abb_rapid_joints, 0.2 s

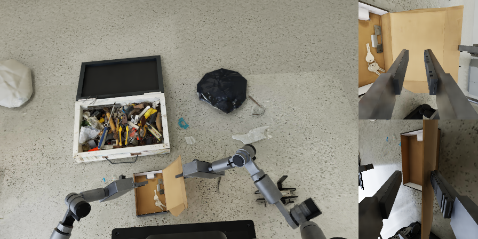R joints 133 -82 -127 -73 64 78 32, 377 -5 200, 5 68 -74, 7 -74 -67, 33. L joints -78 -75 114 -123 -42 63 -37, 358 156 196, 31 -74 -59, 5 -61 79, 18. Camera 15 8 1428, 46 -1 -89, -5 -100 -1
T_ROB_R: MoveAbsJ [133.4,-82.0,-127.1,-73.2,64.0,77.7,31.9], vmax, fine, tool0;
T_ROB_R: g_MoveTo 32.6;
T_ROB_L: MoveAbsJ [-78.4,-75.2,114.4,-122.8,-42.5,63.4,-37.2], vmax, fine, tool0;
T_ROB_L: g_MoveTo 18.2;

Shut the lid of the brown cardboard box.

T_ROB_R: MoveAbsJ [133.5,-82.2,-127.2,-73.2,63.8,77.8,32.5], vmax, fine, tool0;
T_ROB_R: g_MoveTo 31.9;
T_ROB_L: g_MoveTo 17.9;
